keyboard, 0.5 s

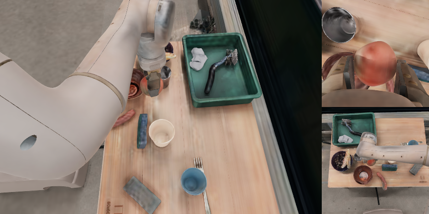R -31 622 406, 0 100 0, 28 0 -96, 78. Camera 754, 0 89 45, 100 0 0

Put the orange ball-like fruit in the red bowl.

> a53 f4 w30 x41
